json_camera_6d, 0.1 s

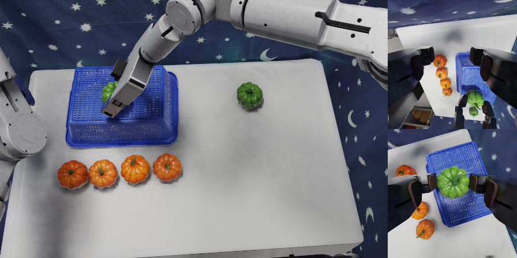R -220 -95 971, -45 21 87, 32 -87 38, 75. L -446 -24 907, 6 51 86, 7 -86 51, 101. Camera 1018, 0 -40 -92
{"right": {"position": [-0.220, -0.095, 0.971], "rotation": [-0.832, -0.446, -0.330, 0.318, -0.871, 0.375], "gripper": 0.075}, "left": {"position": [-0.446, -0.024, 0.907], "rotation": [-0.996, -0.030, 0.083, 0.069, -0.858, 0.509], "gripper": 0.101}}

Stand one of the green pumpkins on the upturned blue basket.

{"right": {"position": [-0.238, -0.082, 0.986], "rotation": [-0.834, -0.424, -0.352, 0.286, -0.880, 0.380], "gripper": 0.074}, "left": {"position": [-0.445, -0.023, 0.909], "rotation": [-0.996, -0.024, 0.084, 0.064, -0.858, 0.510], "gripper": 0.101}}
